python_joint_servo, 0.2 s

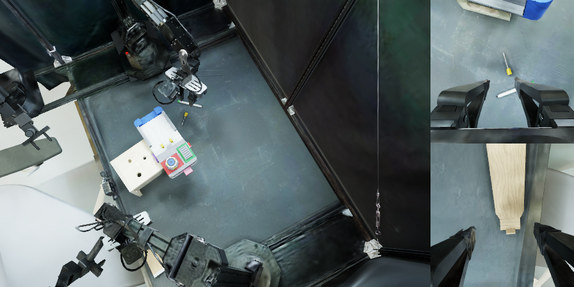R joints 39 23 2 14 87 -150, -272 -219 69, 6 -44 -90, -99 -13 0, 54. L joints 24 -7 32 -22 60 96, 66 153 117, -26 -23 -94, -46 88 -9, 35. Camera -40 -298 1037, 13 27 -95, 90 -44 0
right.servo_j([0.684, 0.396, 0.042, 0.236, 1.512, -2.621])
right.gripper.move(0.054)
left.servo_j([0.413, -0.124, 0.556, -0.381, 1.055, 1.672])
left.gripper.move(0.035)

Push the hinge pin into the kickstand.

right.servo_j([0.700, 0.402, 0.050, 0.241, 1.514, -2.626])
right.gripper.move(0.053)
left.servo_j([0.465, -0.110, 0.661, -0.424, 0.962, 1.579])
left.gripper.move(0.034)
